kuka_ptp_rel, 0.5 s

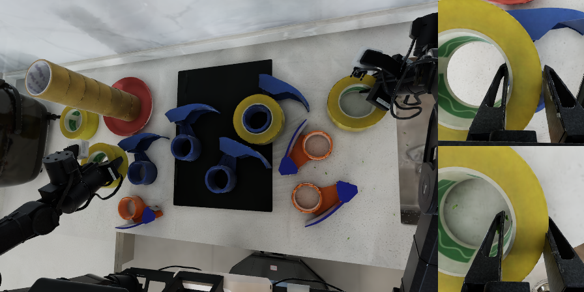R joints -12 129 -100 28 30 -63, 482 -343 38, 26 39 -88, 84 -55 0, 31. L joints -8 83 -37 -6 13 -13, 330 316 133, 51 9 -86, 16 -99 -1, 29. Camera 277 -211 719, 12 34 -93, -3 -94 -34

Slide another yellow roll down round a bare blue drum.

R: PTP_REL {A1 0.00, A2 -0.08, A3 0.27, A4 -0.39, A5 0.05, A6 0.15}
R: GRIP(0.0)
L: PTP_REL {A1 -15.44, A2 3.22, A3 7.34, A4 -8.44, A5 13.27, A6 -10.99}
L: GRIP(0.0)
